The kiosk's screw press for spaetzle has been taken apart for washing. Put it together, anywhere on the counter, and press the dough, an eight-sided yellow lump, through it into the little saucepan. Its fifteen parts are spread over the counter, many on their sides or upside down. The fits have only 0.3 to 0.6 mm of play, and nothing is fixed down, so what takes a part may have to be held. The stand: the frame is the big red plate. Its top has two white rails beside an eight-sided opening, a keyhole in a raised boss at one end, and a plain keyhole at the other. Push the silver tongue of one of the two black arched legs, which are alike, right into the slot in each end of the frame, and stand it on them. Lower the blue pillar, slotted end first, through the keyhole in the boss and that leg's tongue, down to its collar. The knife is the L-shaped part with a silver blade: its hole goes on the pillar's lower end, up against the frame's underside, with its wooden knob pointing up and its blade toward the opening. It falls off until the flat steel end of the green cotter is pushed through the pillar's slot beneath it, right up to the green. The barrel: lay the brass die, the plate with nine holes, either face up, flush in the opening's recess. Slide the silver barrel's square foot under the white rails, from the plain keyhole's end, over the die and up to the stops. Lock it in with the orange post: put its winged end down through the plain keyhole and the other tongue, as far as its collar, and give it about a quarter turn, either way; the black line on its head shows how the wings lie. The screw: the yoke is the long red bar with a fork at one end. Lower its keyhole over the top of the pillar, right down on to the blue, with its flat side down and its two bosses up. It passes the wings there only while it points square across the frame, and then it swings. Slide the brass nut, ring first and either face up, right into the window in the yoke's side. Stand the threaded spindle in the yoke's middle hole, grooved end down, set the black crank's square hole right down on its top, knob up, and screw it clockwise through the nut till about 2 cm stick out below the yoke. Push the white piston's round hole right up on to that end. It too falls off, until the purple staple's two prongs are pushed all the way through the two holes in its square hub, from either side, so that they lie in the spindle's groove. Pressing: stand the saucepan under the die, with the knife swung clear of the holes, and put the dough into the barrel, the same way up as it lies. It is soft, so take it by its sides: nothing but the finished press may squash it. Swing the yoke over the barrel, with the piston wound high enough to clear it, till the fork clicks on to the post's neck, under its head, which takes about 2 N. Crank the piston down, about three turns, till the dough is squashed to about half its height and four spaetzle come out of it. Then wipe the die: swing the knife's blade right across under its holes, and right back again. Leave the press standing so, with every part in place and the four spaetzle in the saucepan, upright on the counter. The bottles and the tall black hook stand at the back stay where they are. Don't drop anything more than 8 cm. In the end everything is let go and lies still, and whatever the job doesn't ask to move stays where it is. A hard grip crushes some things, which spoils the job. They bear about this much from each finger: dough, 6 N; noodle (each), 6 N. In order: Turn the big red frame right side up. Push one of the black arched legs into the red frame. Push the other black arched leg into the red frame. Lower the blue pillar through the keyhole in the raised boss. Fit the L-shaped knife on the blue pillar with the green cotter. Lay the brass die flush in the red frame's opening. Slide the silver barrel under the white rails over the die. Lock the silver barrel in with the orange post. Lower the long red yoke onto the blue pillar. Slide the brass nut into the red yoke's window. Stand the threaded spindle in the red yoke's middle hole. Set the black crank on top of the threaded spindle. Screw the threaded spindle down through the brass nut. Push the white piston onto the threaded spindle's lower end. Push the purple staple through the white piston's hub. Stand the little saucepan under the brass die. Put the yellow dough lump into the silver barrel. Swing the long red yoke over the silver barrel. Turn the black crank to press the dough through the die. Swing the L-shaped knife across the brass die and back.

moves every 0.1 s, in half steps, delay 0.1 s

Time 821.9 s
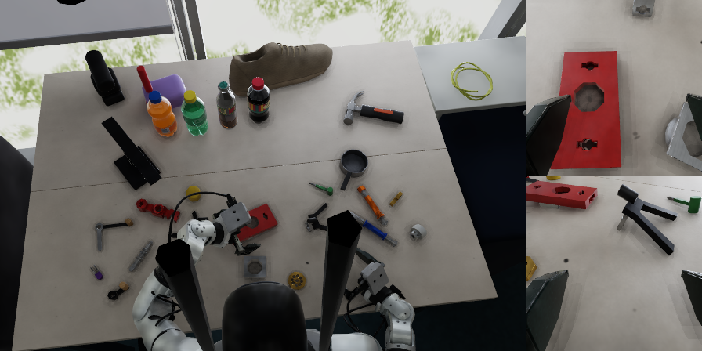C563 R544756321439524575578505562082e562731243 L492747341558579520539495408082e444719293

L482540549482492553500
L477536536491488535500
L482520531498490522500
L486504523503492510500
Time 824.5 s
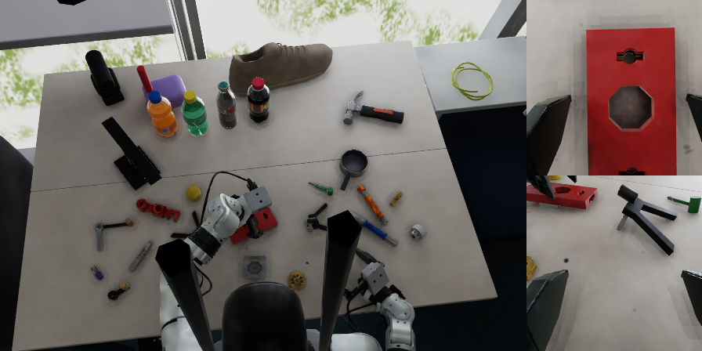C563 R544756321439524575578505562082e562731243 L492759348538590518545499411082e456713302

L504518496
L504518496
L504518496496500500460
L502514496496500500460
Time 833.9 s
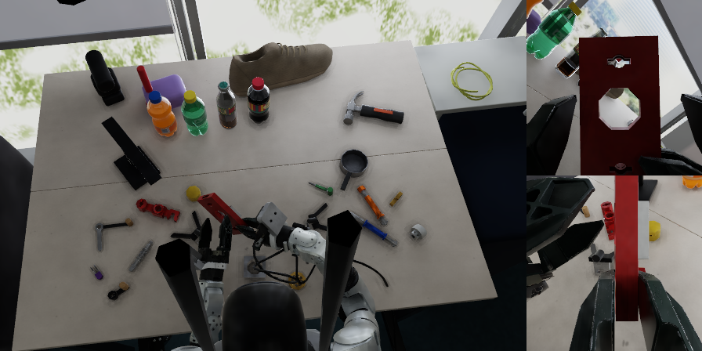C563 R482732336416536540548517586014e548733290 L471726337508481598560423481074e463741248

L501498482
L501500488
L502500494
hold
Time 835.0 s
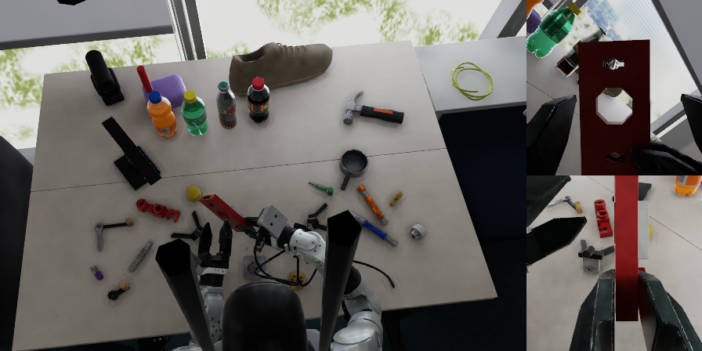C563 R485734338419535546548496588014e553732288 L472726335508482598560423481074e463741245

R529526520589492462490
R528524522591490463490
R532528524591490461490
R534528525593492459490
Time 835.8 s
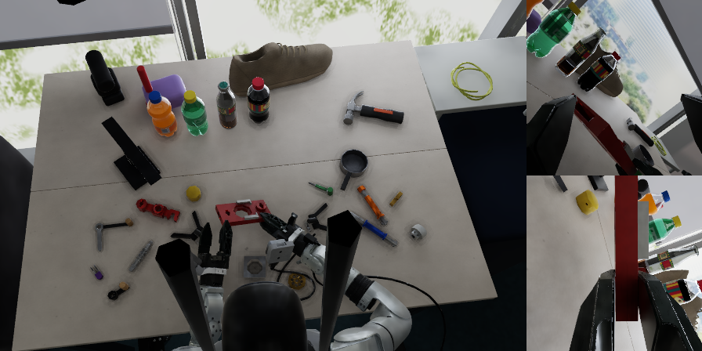C563 R496744346424511564516407534014e563729284 L472726335508482598560423481074e463741245

R523516514562496471490
R517510511548498477490
R510502505529498488490
R508498507514500495490
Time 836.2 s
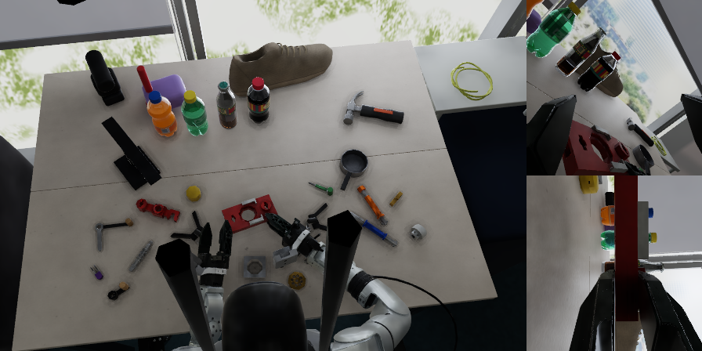C563 R499747347423502564501400505014e562728285 L472726335508482598560423481074e463741245

R506496506506502498490
R506494506
R506494506
R506494506
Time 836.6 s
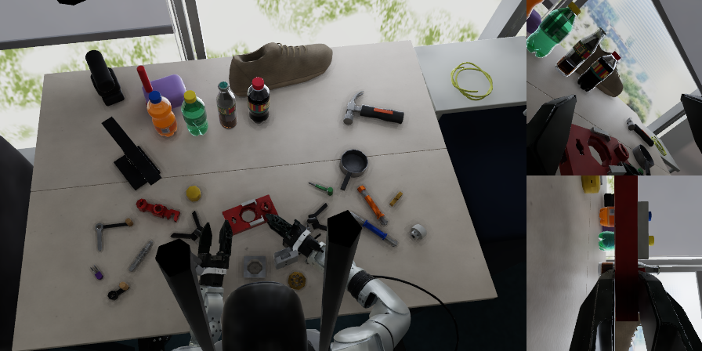C563 R499747347422502563500400504014e562728285 L472726335508482598560423481074e463741245

R506494506
R504496504
R502496504
R502496502
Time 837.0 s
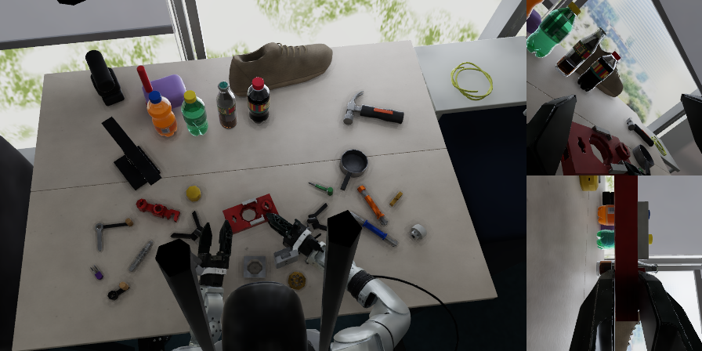C563 R499747347423501564501400503014e562728285 L472726335508482598560423481074e463741245

hold
hold
hold
hold
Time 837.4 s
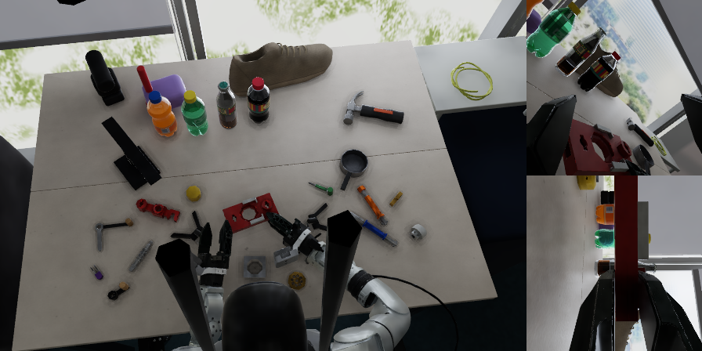C563 R499746348423501564501400502014e562728285 L472726335508482598560423481074e461741245

hold
L496502500503510520500
L492504497507520543500
L484506497509530565493
L476508498513532573493
L470512498512534581488
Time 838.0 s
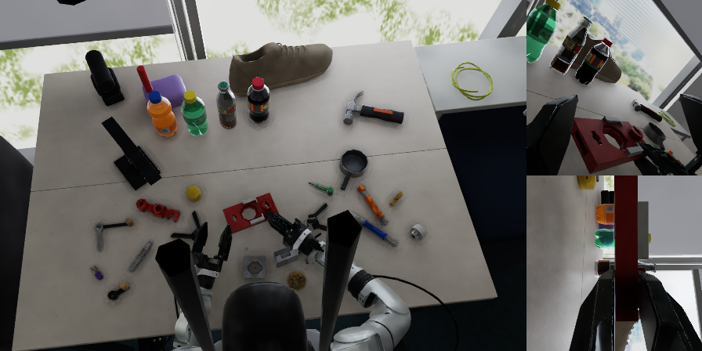C563 R499746348423501564501400502014e562728285 L471728334532484593577448465069e450738246

L464512497514534583491
L458512499514534583488
L456512501516534583492
L456512501516534583489
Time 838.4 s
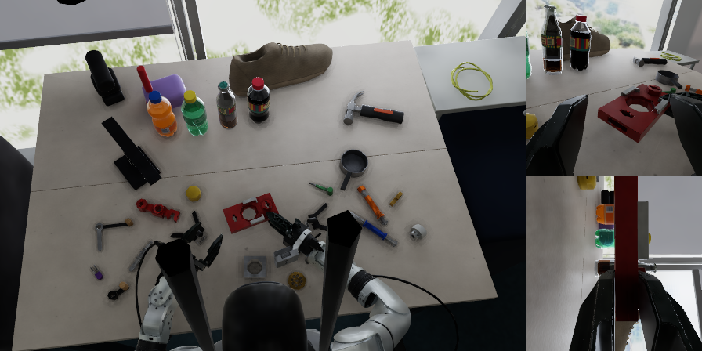C563 R499746348423501564501400502014e562728285 L466731333559501581581492442054e435730250

L454510501518534584492
L452510502518534584488
L452510502518534584492
L452512504520534586490
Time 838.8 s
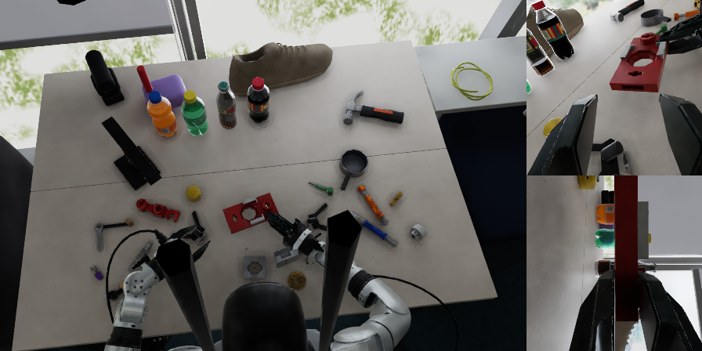C563 R499746348423501564501400502014e562728285 L461735331571528565556533424040e427722255

L456516505520534586494
L459522509518534586500
L463526511518534584500
L471532516516530575500
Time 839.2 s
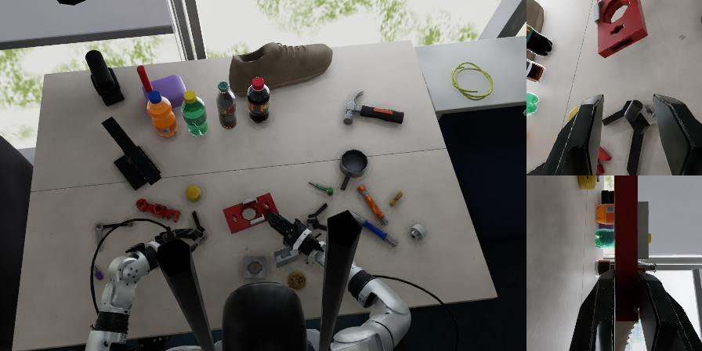C563 R499746348423501564501400502014e562728285 L456739331564557552513559420035e423716261

L479538518515528567500
L487530519511518547500
L489520519508510533500
L489506515507500515500
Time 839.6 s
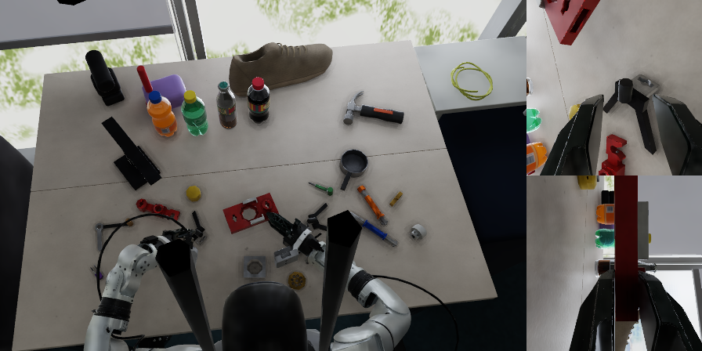C563 R499746348423501564501400502014e562728285 L455747332551573545480561423035e423714266

L489492515506498506500
L487484515506496500500
L489482515506496498500
L487480515508494499500
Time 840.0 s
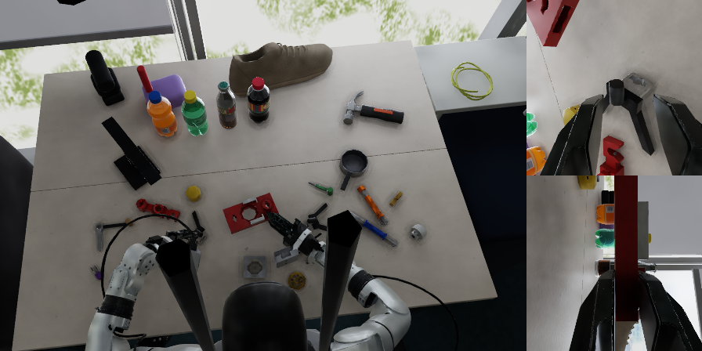C563 R499746348423501564501400502014e562728285 L455748332549575544477560423035e424715267

L489478517508494499500
L491482515506496498500
L493488510
L496494504
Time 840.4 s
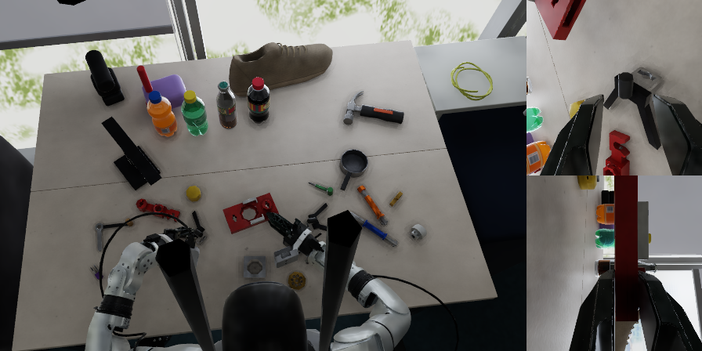C563 R499746348423501564501400502014e562728285 L454746334549573548479563425035e423714267

hold
hold
hold
hold
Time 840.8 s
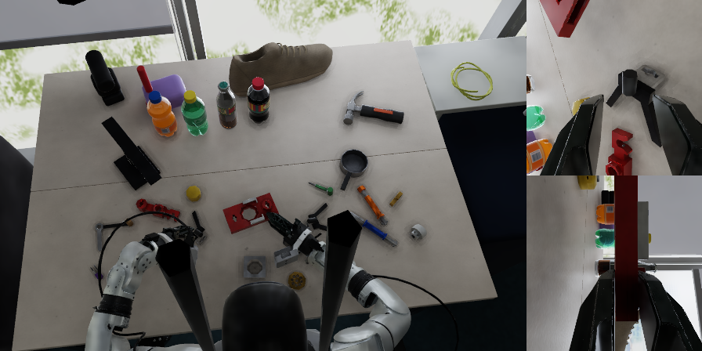C563 R499746348423501564501400502014e562728285 L454746334549573548480563425035e424715267

L504508504
L507518509
L511526511
L513530509
L511524509
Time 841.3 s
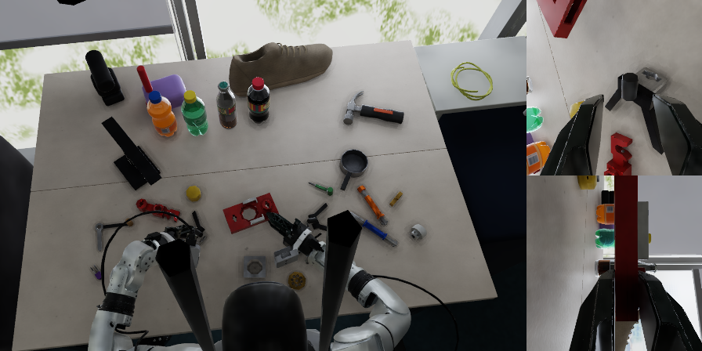C563 R499746348423501564501400502014e562728285 L456749336549573548480563425035e425716268

L509520509
L509516509502500502500
L512516507
L510512507
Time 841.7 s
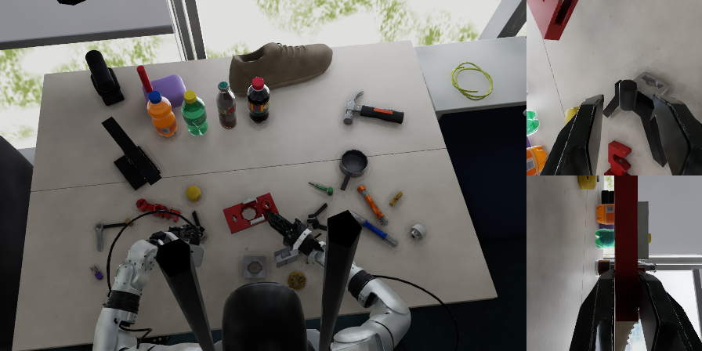C563 R499746348423501564501400502014e562728285 L457751337549573548480563425035e426718270

L508510507
L508512507
L508510505500500502465
L506506502500500502465
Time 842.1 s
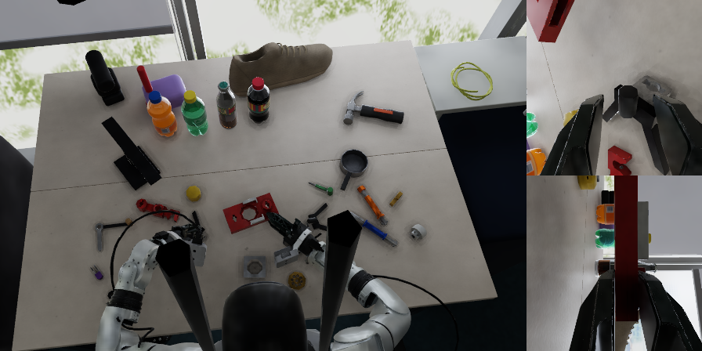C563 R499746348423501564501400502014e562728285 L458753338549573548480563425021e426719270

L504502502500500502479
L504502500500502502488
L504502500500502502488
L504502500500502500488
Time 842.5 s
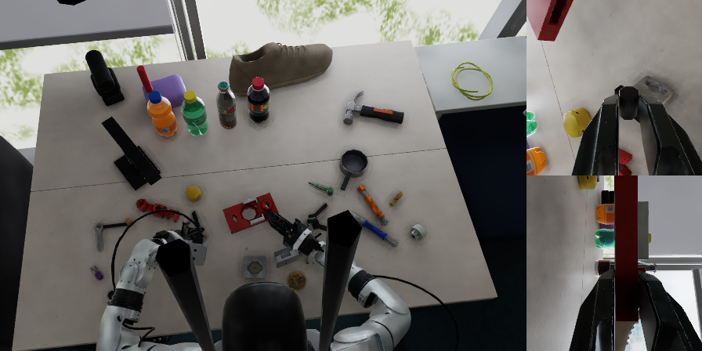C563 R499746348423501564501400502014e562728285 L458753338548573549480563425013e427719271

L504504498
L502502498
hold
hold
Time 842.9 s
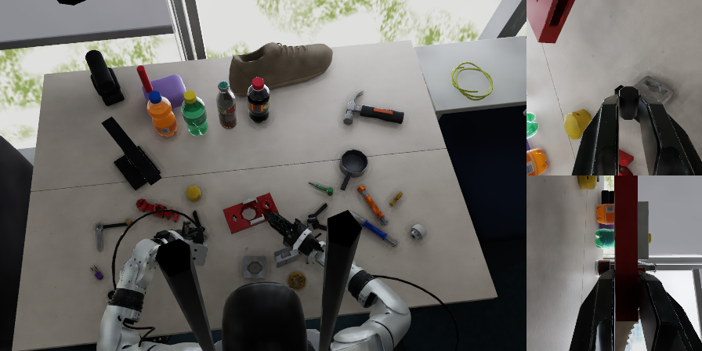C563 R499746348423501564501400502014e562728285 L458753338548573549480563425013e427719271

hold
L502488500500498498490
L500472500
L500450500495484480490
L498430504495470462490
L500426506492456445490
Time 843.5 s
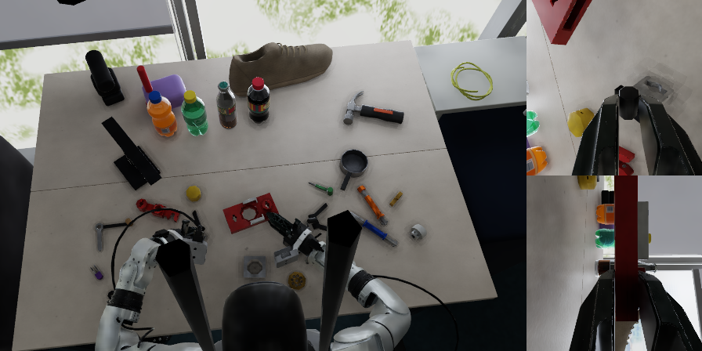C563 R499746348423501564501400502014e562728285 L458746338552569551496562421013e426719269

L497426508491452437490
L497440508489448433490
L499450510491446431490
L497470508489446431490
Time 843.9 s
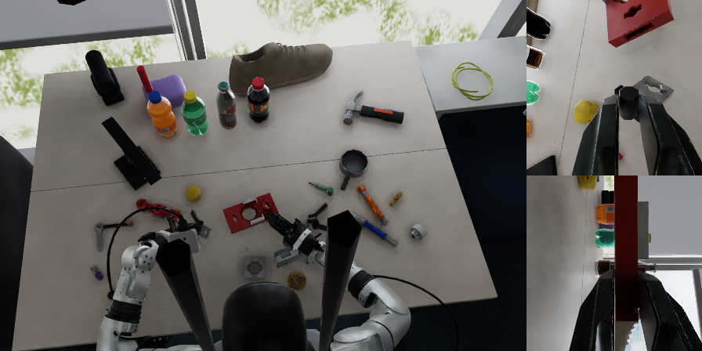C563 R499746348423501564501400502014e562728285 L459739338557554562536551422013e428722264

L497482508489446433490
L499500508489446433490
L501510508489448435490
L507520509490454443490
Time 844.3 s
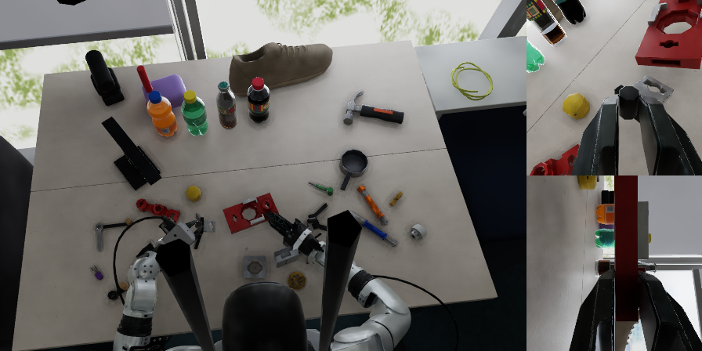C563 R499746348423501564501400502014e562728285 L459740339553536577576521438013e434730260

L509520509492460451490
L516516505493472465490
L518508505496482476490
L514502501499492490490
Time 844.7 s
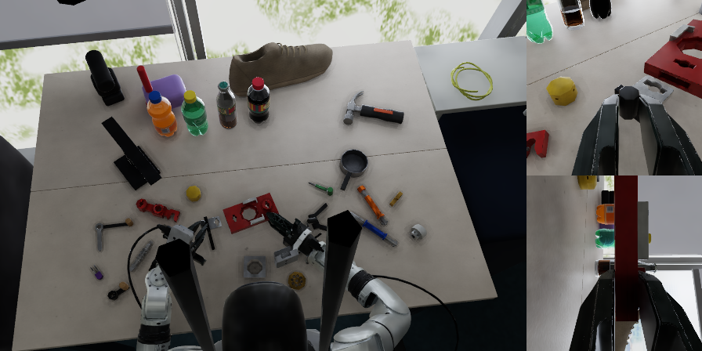C563 R499746348423501564501400502014e562728285 L461743341543528586589499455013e442736258

L512500499
L508498497
L508500497
L508498497
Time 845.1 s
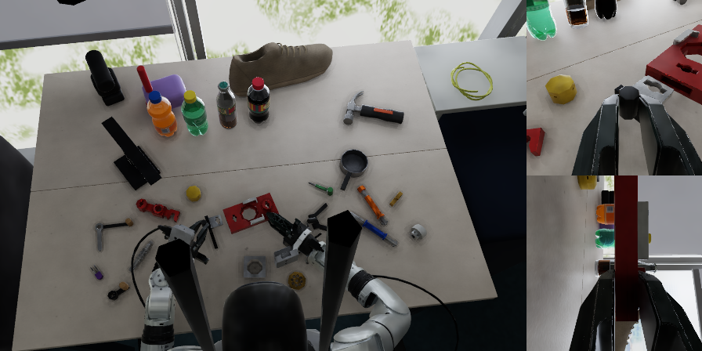C563 R499746348423501564501400502014e562728285 L462743341542528586590498456013e443737258

L508498497
L506498496
L504500498
hold
hold
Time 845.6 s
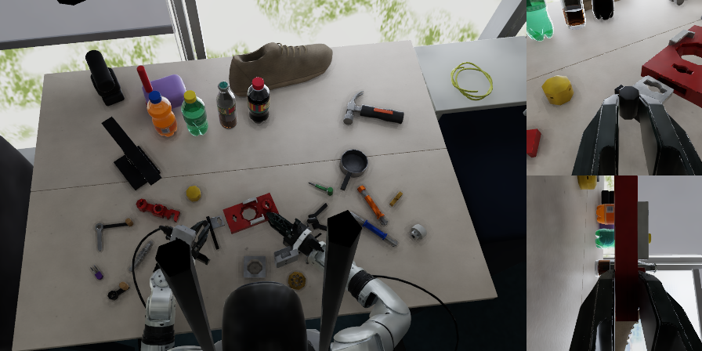C563 R499746348423501564501400502014e562728285 L463743341543527586590498456013e443737257

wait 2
L502502496500498498490
L505506490498494498490
L505508488498492498490
L508504495
L510504501
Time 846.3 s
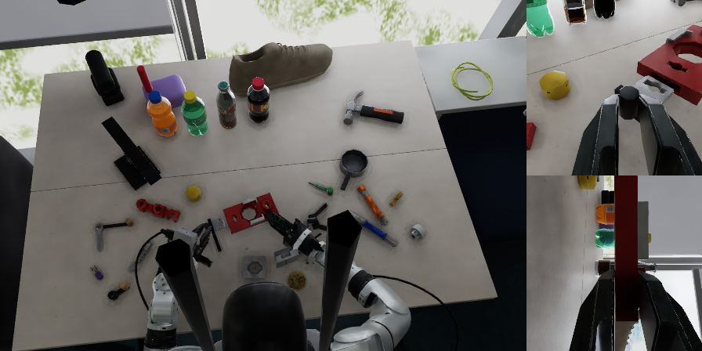C563 R499746348423501564501400502014e562728285 L464744339541527587591495459013e444738256

L508504501
hold
hold
hold
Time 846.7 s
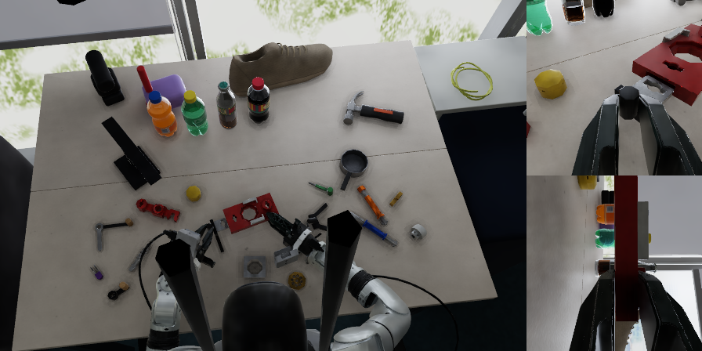C563 R499746348423501564501400502014e562728285 L465744339541527587591495459013e445738255

hold
L498500502
L498498504
L500498504
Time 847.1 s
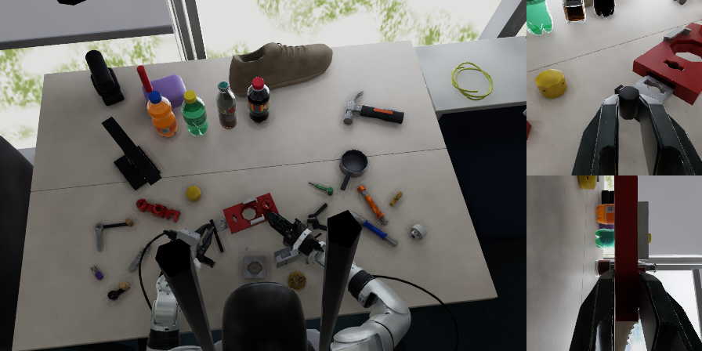C563 R499746348423501564501400502014e562728285 L465744340540528587591496459013e445738256

L502500504
L504502502
L508502505
L508502505
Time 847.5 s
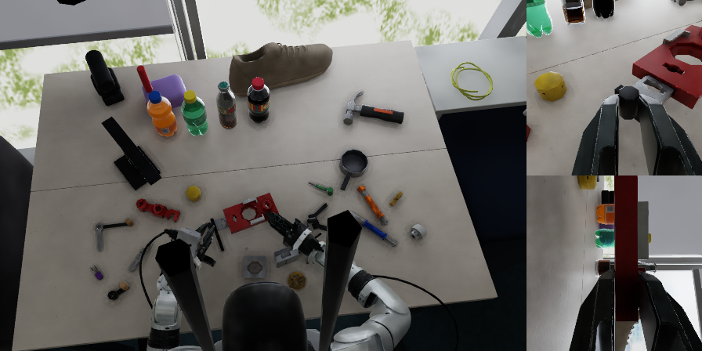C563 R499746348423501564501400502014e562728285 L465744340540528587591496459013e445738256

L510500505
L506500502
hold
hold
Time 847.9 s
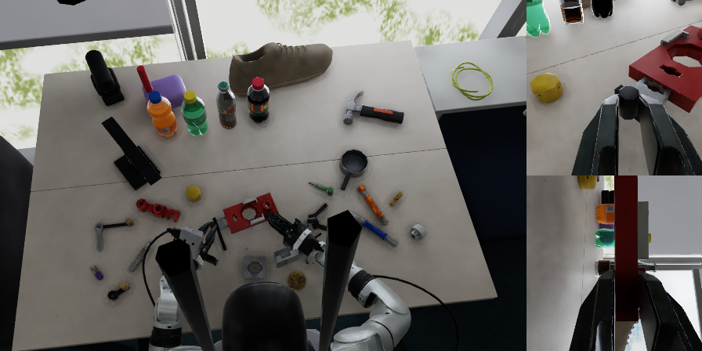C563 R499746348423501564501400502014e562728285 L466744340540528587591496459013e446738257

hold
L506500502
L512500505502500504490
L518500505
L518500505
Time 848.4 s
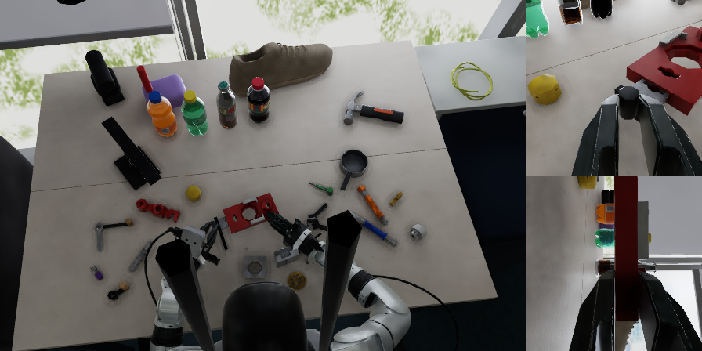C563 R499746348423501564500400502014e562728285 L468744341540528587591498459013e446739258

L514500505
L512500505
L514500505
L514500503
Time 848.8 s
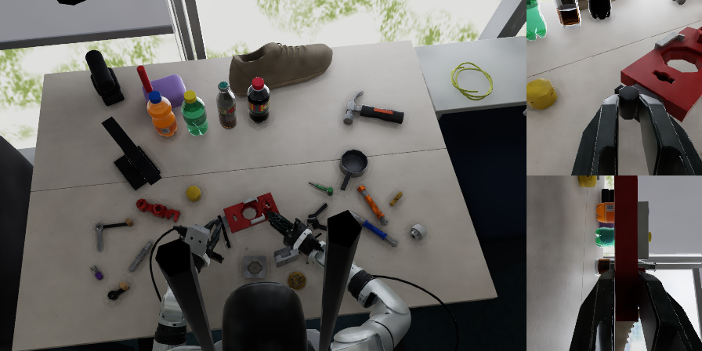C563 R500746348424501565500400502014e562728285 L470744342539528588592498460013e447739259

L516500503
R496500498 L518500503
R496500498 L516500503
R494500496 L512498503
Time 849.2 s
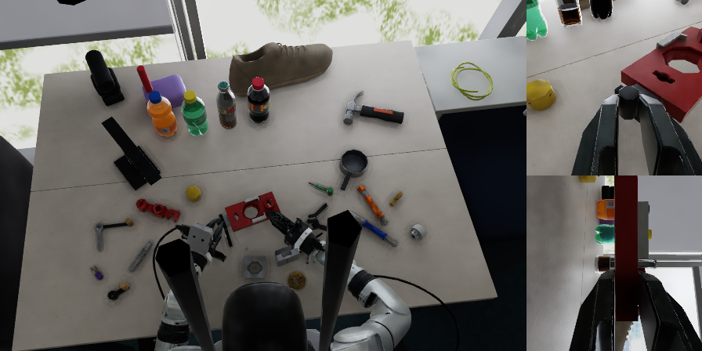C563 R500747349424501566500400502014e563728285 L470745343537529588592499461013e448739259

R492500495 L510498501
R492498495 L510498501
R492498495 L510498501
R494498496 L510498501
R494498496 L510498499
R494498496 L508498499
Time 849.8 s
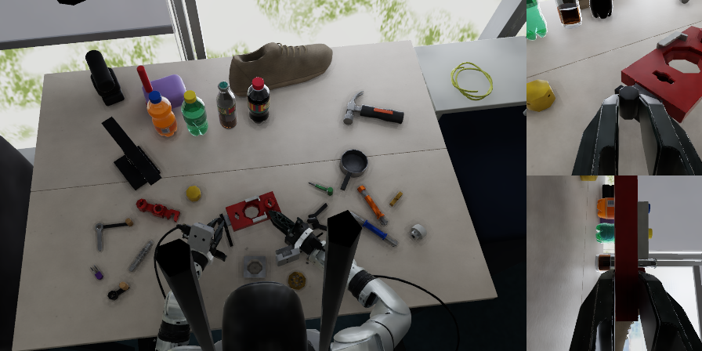C563 R501747349425502566500400502014e563728285 L471745343537529588592499461013e448739260

R494500496 L508498499
R494498496 L506498498
R494498496 L506498498
R494498496 L506498498
R494498496 L506498498
R496500496 L506498498
R496500496 L506498498
R496500496 L506498498
R496500496 L506498498
R496498496 L506498500502506496490
R494498496 L504500504502508494490
R494500496 L508500505506508494490
R494498496 L510500503508506495490
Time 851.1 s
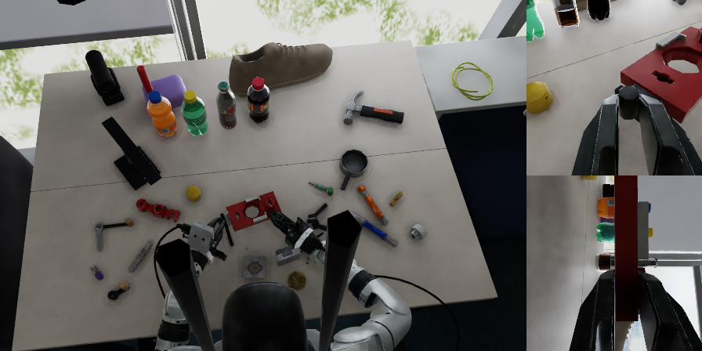C563 R500747348424502565500400502014e563728285 L472745343542527587590498457013e448739260

L504500502508502499490
hold
hold
L500502500498500502490
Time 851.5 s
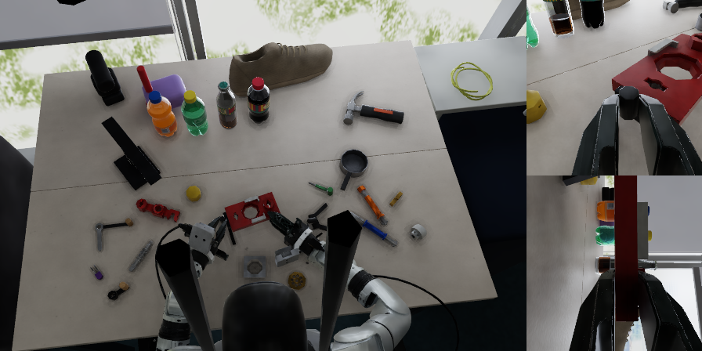C563 R500747348424501565500400502014e562728285 L473745344542523588590498457013e448739260

L500502500494500502490
L498502500490498501490
L498502500490498497490
L498502500490498495490
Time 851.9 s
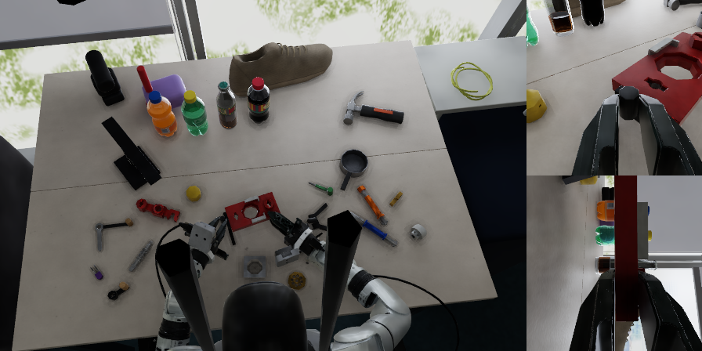C563 R500747348424502565500400502014e563728285 L473745344542526587590498457013e448739261

L500502500492500493490
L500500500494502494490
L502500500498502496490
L502500500500504500490
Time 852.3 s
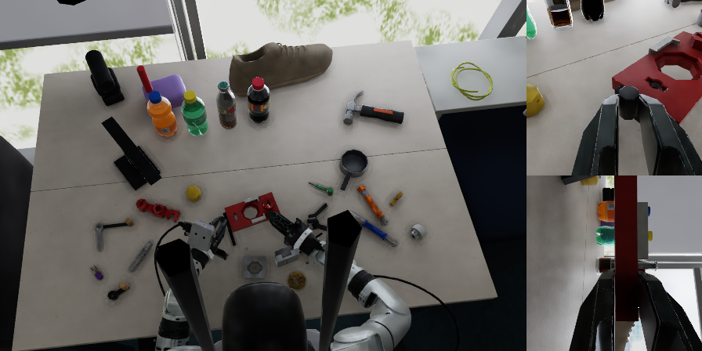C563 R500747348424502565500400502014e563728285 L472745344542527586590495457013e448739261

L502500498504502502490
L502500498506500504490
hold
L500502500502498500490
